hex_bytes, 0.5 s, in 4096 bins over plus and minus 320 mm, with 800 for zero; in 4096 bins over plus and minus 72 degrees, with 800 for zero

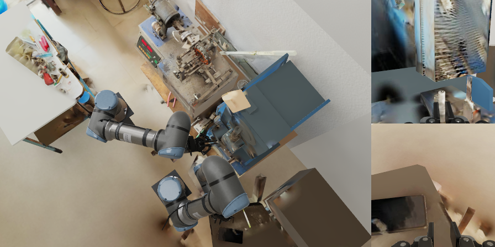R 183 1932 -142, -16 75 -64, -96 3 27, 24. L 169 1838 299, 99 6 15, 15 1 -99, 10. Camera 1831, 0 98 22, 100 0 0

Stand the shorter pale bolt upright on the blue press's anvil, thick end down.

800800800800800800BAE81080191B800800800FFF
